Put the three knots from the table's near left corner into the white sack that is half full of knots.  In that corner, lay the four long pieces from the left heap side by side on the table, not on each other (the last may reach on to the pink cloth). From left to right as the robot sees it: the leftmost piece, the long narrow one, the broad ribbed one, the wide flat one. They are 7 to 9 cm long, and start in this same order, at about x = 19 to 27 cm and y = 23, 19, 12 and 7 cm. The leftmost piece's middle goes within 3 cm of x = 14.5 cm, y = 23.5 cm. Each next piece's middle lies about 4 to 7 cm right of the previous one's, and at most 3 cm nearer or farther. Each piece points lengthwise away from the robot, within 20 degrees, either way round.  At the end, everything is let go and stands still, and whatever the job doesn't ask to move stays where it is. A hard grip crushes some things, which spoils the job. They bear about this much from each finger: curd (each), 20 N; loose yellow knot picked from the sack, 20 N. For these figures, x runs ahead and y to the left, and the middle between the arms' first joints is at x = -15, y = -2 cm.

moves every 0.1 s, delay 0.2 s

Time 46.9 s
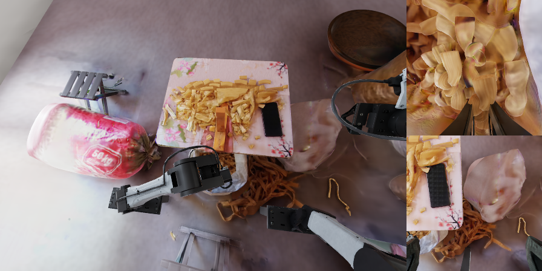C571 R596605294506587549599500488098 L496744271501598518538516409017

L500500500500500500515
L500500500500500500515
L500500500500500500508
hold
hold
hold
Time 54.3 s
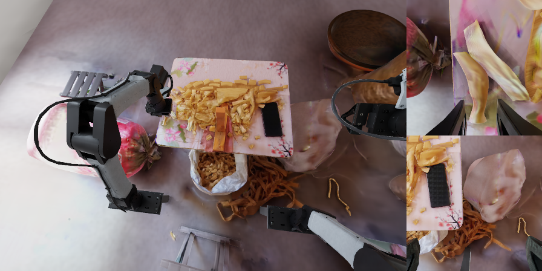C571 R596605294506587549599500488098 L446679334499600498600501495031

L499509497
L499508496
L499508496
L499507496
L499504499
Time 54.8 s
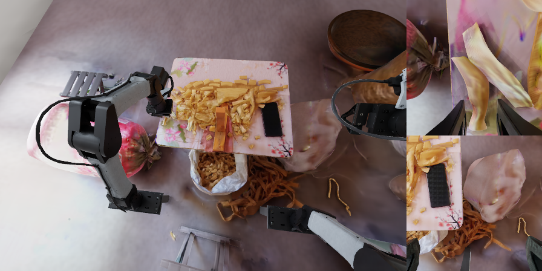C571 R596605294506587549599500488098 L446681334499600498600501495031

hold
hold
hold
L499500499500500500495
L499500499500499500495
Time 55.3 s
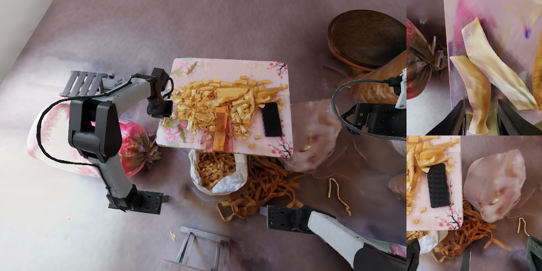C571 R596605294506587549599500488098 L446682334499600498600501495031

L500500499500499500494
L500499500500499500494
L501499500500499500494
L501499500500499500494
L501499501500500500494
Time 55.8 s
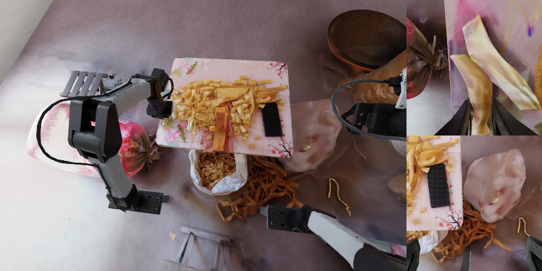C571 R596605294506587549599500488098 L445682333499600498600501495021

L500499501500500500494
L500499501500500500494
L500499500500500500495
L500499500500500500495
L500481500500500500507
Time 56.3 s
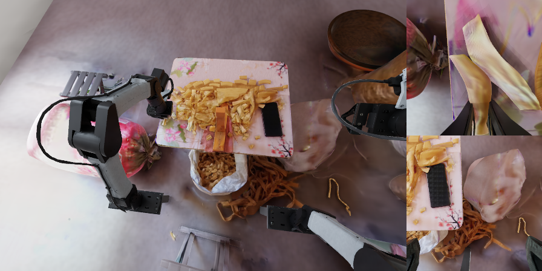C571 R596605294506587549599500488098 L445682333499600498600501495016

L500464500
L501465501
L501472502
L500481498
L500486498
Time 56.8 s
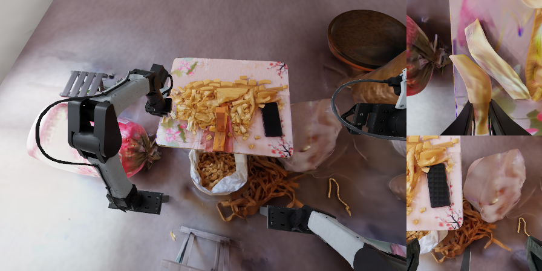C571 R596605294506587549599500488098 L445677334499600497600501495016

L500486501
L501486502503500499500
L501487503503500499500
L501490503503500499500
L501495503
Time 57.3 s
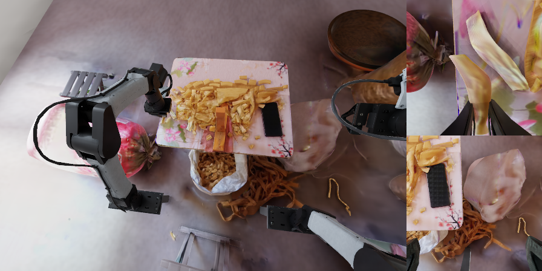C571 R596605294506587549599500488098 L445675333498600496600501495016

hold
hold
hold
L500501485500502500500
L499501470500505500500
L498502463500506500500
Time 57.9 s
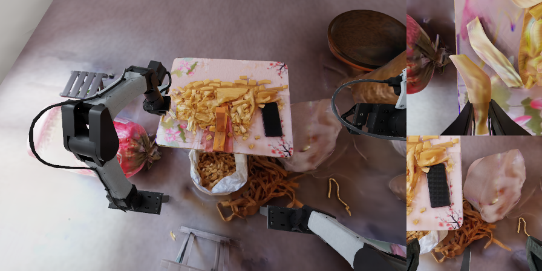C571 R596605294506587549599500488098 L445673333499600498600501495016

L500505462500508500500
L502509467501509500500
L502513469501509500500
L502512474501508500500
L502514484501507500500
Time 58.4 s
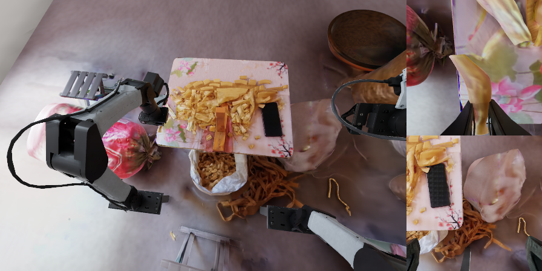C571 R596605294506587549599500488098 L444673318499600497599501489016

L503516492501506500500
L502518495501505500500
L502518495500504500500
L502517494500504500500
L502517495500504500500
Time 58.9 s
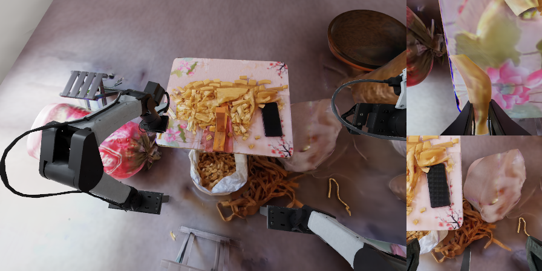C571 R596605294506587549599500488098 L444676314499600498599501485016

L502517494499504500500
L501517493499504500500
L502515494499504501500
L501513493498503501500
L502511495498503501500
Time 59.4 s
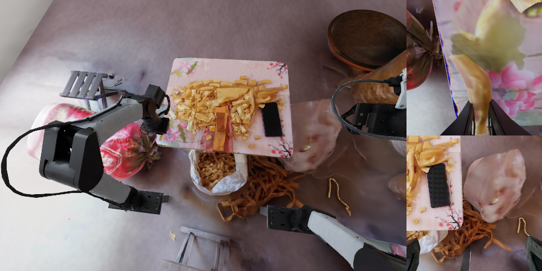C571 R596605294506587549599500488098 L444679314499600500599500484016

L501511494498503501500
L500511494498503501500
L500511494498503501500
L500509494498502501500
L500507496
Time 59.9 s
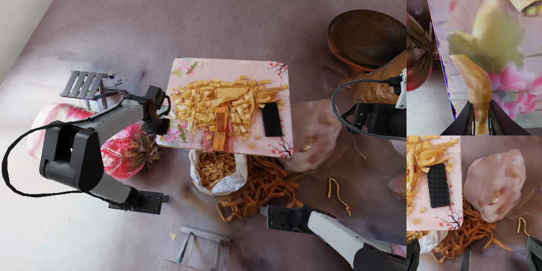C571 R596605294506587549599500488098 L444680313500600500598500483016

L500505498
L499503499
hold
hold
hold
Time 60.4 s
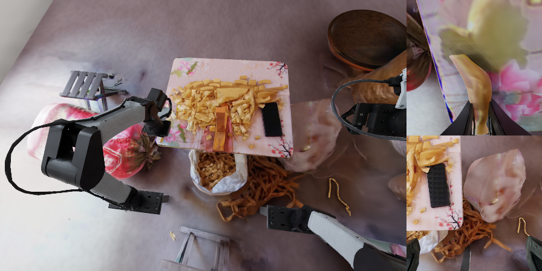C571 R596605294506587549599500488098 L444682312499600499598501481016

L500500499499500500516
L500500500499500500516
L500500500499500500510
L499499500
L500498500
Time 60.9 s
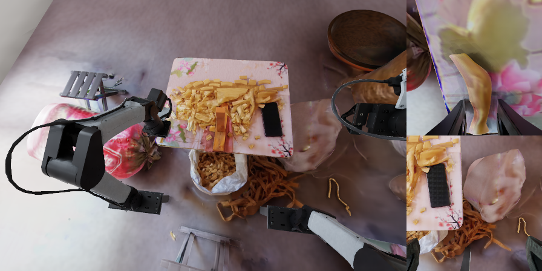C571 R596605294506587549599500488098 L444682312499600498598501481031

L500498500
L500485501500496499500
L500472502500493498500
L503467510501486495500
L506466517502479493500
L506474522502474492500
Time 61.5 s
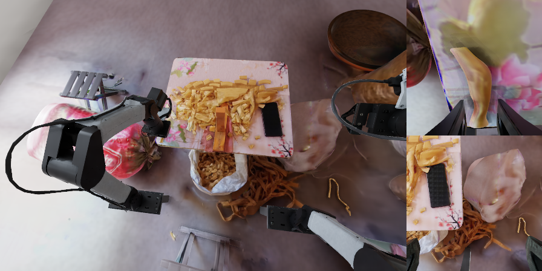C571 R596605294506587549599500488098 L444680312499600496598501483031

L507483523501472491500
L508492524500472491500
L509498525499471491500
L509500527500471491500
L510498531502470490500
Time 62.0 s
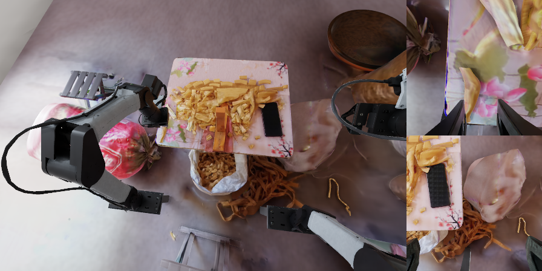C571 R596605294506587549599500488098 L447673321508600499599492512031

L509497532504472491500
L509496531505474492500
L508496528505478493500
L506496522504484494500
L504497520504486495500
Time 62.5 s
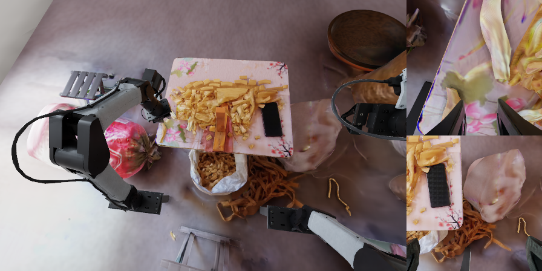C571 R596605294506587549599500488098 L450674328515599503591485538031

L503497519504487495500
L503497520504487495500
L504496520504487496500
L504496521505488496500
L504496520505488496500
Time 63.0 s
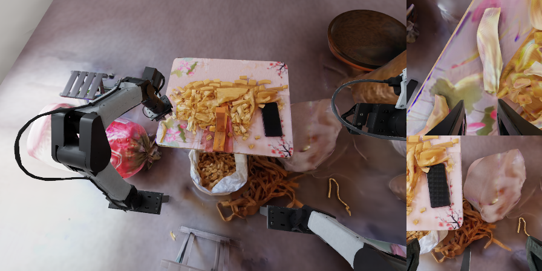C571 R596605294506587549599500488098 L451674333518598507584481551031

L503496516504491496500
L502496514503494497500
L502496512503496498500
L501496511503496498500
L501496509503496498500
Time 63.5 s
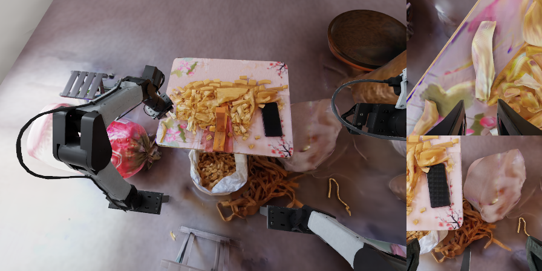C571 R596605294506587549599500488098 L452674335519598510580479557031

L501496509503497498500
L500497508503498498500
L500497506
L500498504
L500499502
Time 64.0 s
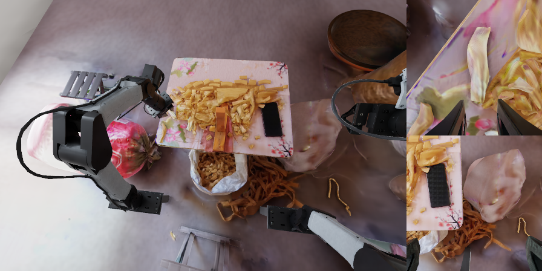C571 R596605294506587549599500488098 L452674337520597513578477558031

hold
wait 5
L500506500
L500511500
L500515500
L499518498
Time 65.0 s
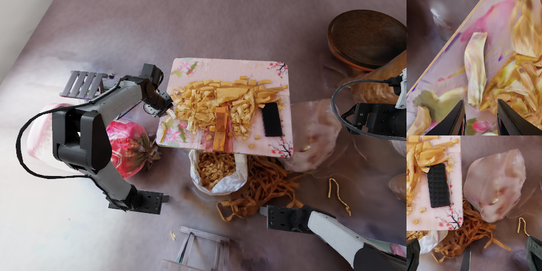C571 R596605294506587549599500488098 L452674338520597514577475558031

L499519495
L498519493497500501500
L498518493
L498518493
L498516493
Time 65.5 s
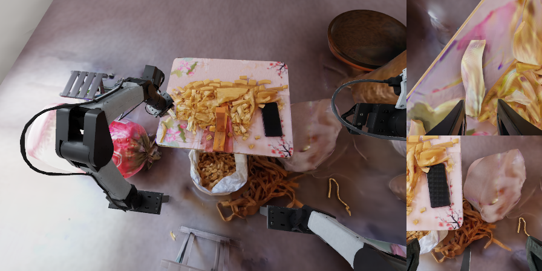C571 R596605294506587549599500488098 L452677340521597515577474558031

L498513493
L498511493
L498510492
L498510492
L498510491497500501500
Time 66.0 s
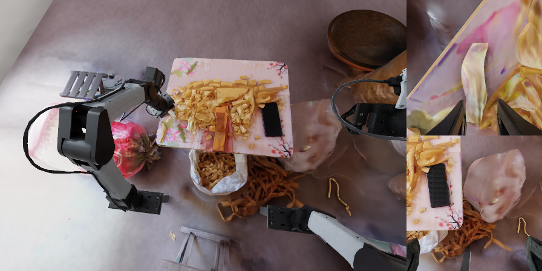C571 R596605294506587549599500488098 L453679340521597516577474558031

L498508492
L499505495
L499502499
hold
hold
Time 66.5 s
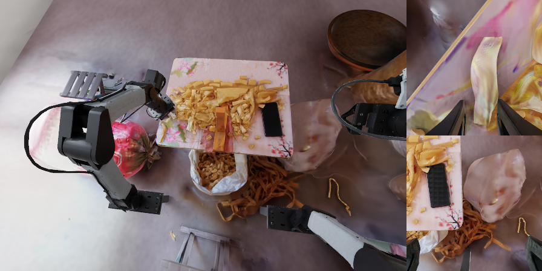C571 R596605294506587549599500488098 L452681338520597513577476559031

L500500500500500500495
L500500500500500500495
L499500500500500500494
L499500499500500500494
L500500499500500500494
L500500499500500500494
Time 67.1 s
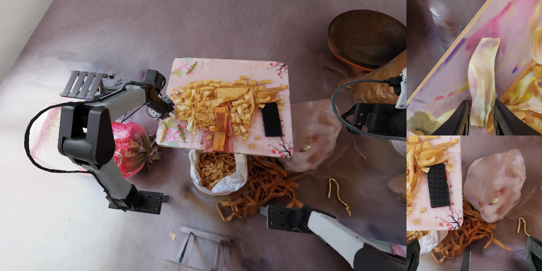C571 R596605294506587549599500488098 L452681338520597513577476559023

L500499499500500500494
L500499499500500500495
L500499499500500500495
L500482499500500500507
L500464499
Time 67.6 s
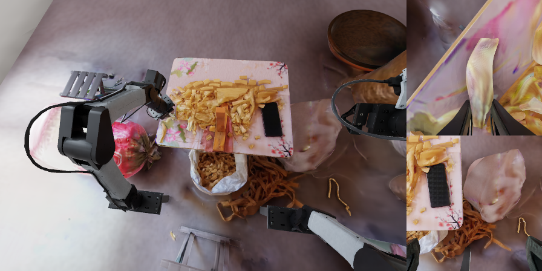C571 R596605294506587549599500488098 L452681338520597514577476559020

L500465500
L501467504
L501475505503500500500
L501482504
L501484505
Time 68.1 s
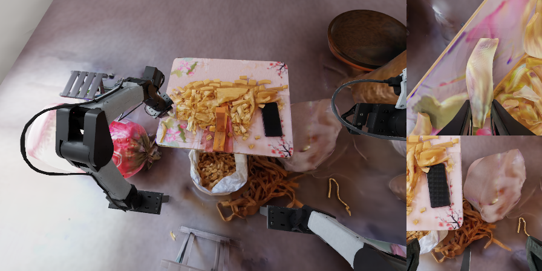C571 R596605294506587549599500488098 L452677337520597511578478559020

L502484506504500499500
L502485507504500499500
L502488506503500499500
L501493504
hold
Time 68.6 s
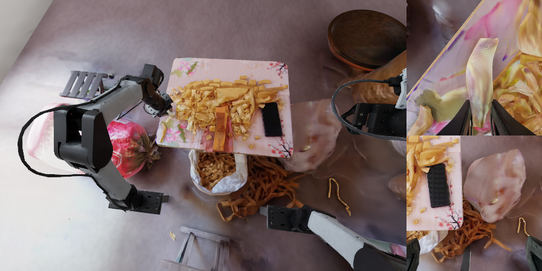C571 R596605294506587549599500488098 L452673338520597513577476559020

L500501498
L500501499
L500501499
hold
hold
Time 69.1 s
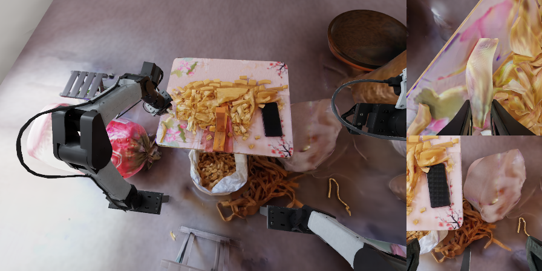C571 R596605294506587549599500488098 L452672338520597513577476559020

L502501488500507500500
L504501476500514500500
L506502465500520500500
L508502461500524500500
L512503461500527499500
L513504461500528499500
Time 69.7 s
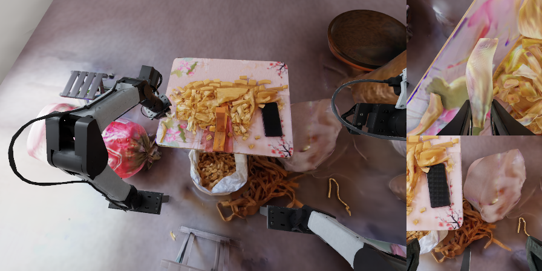C571 R596605294506587549599500488098 L452671330521597511584477549020

L511506460499528499500
L511506459499527500500
L510511462499526500500
L509514467498524499500
L507516474498521499500
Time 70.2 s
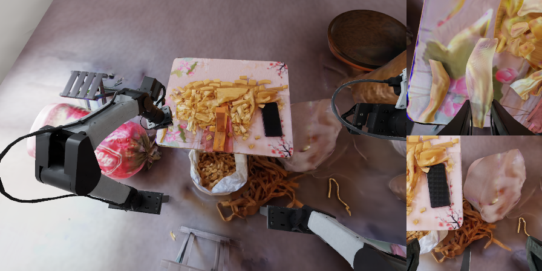C571 R596605294506587549599500488098 L455671317523597505595476521020

L505517482499516499500
L505517487499512499500
L505516492500509498500
L506515495500507498500
L505516495500506499500
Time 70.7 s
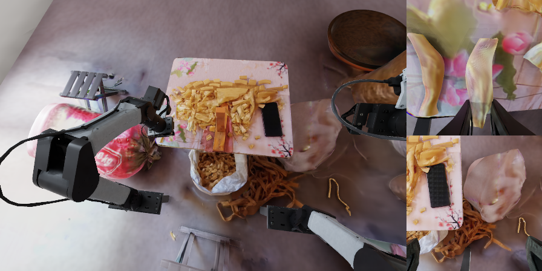C571 R596605294506587549599500488098 L455676310523597499597477506020

L505517494499505499500
L505518493498505499500
L504517493498505499500
L504515493497504499500
L504514493497504499500
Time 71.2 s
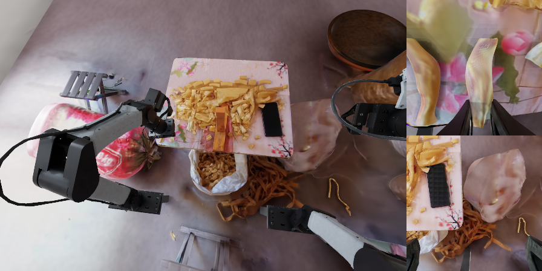C571 R596605294506587549599500488098 L456678310524597501597476501020

L504513493496503499500
L503513493496503500500
L503513492496503500500
L502510493497503500500
L502505495
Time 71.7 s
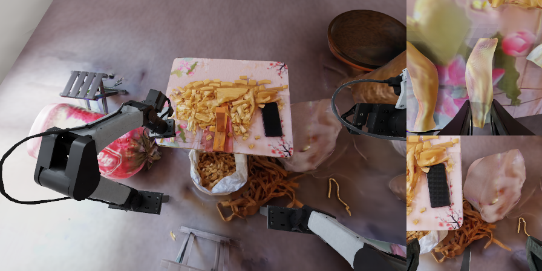C571 R596605294506587549599500488098 L456680310524597499597476500020

L501501499
hold
hold
hold
L500500500500499500514
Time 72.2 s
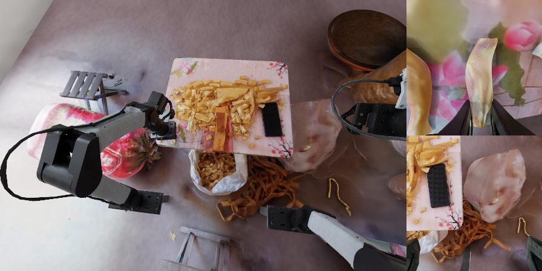C571 R596605294506587549599500488098 L457681308525597497597475498020

L500500500500499500514
L500500500500499500509
hold
hold
hold
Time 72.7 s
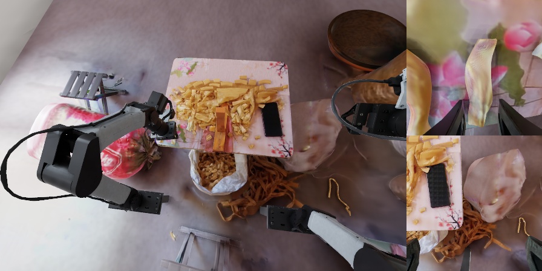C571 R596605294506587549599500488098 L457681309525597498597475498033

L501483501500503500500
L503466503500506500500
L515464514500511500500
L524467523502515499500
L527479522501516500500
L517493510497512501500
L512497506497510501500
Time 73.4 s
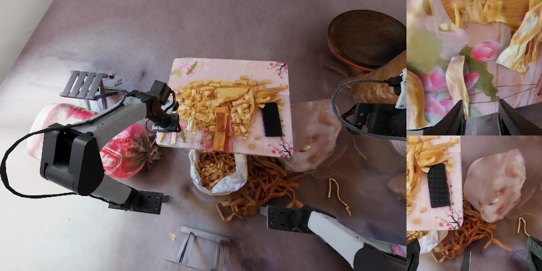C571 R596605294506587549599500488098 L462672315525597498596475489033

L510496507498509501500
L513494511499509500500
L513494511500508500500
L510495508500507500500
L508495506500506500500
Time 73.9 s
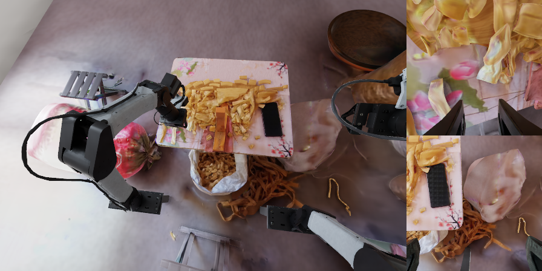C571 R596605294506587549599500488098 L469672319524597492594475477033

L507495507500506500500
L507495508500506500500
L507496508500505500500
L506496506500505500500
L504496503500503500500
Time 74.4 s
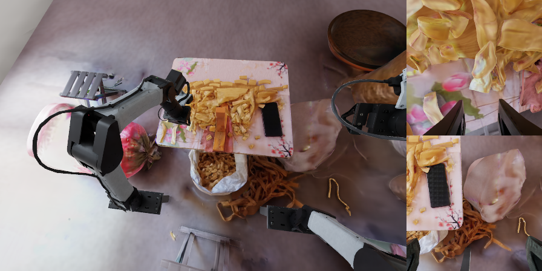C571 R596605294506587549599500488098 L472672322523597491593475472033

L502495502
L501495502
L501495502
L501495502
L501496502
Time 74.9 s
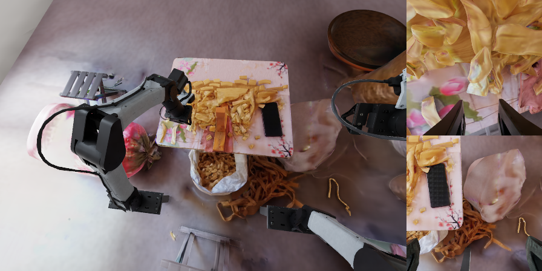C571 R596605294506587549599500488098 L472672322523597490592475471033

L501498501
hold
hold
hold
hold
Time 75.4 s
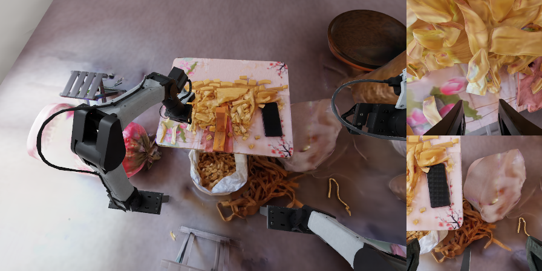C571 R596605294506587549599500488098 L473671323523597490592475470033

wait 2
L503506503500503500500
L505511504501505501500
L505511504501505501500
L502512502501503501500
L500510504
L499510505
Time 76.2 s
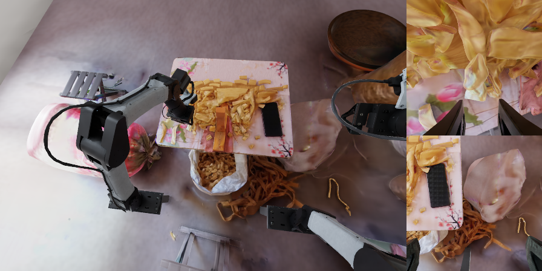C571 R596605294506587549599500488098 L474674322521597488591476466033

L499512503
L498514501
L497516499
L496516498
L496513498
